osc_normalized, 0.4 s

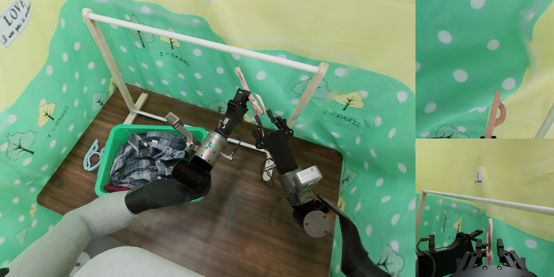R 463 -54 375, 67 63 39, 59 -78 23, 23. L 542 4 341, 95 -27 18, -12 22 97, 10. Camera 126 -18 844, 46 14 -88, 30 -96 0

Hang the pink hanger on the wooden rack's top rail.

[0.044, 0.036, 0.023, -0.001, -0.002, -0.003, 0.31, 0.000, 0.000, 0.000, 0.000, 0.000, 0.000, 1.00]
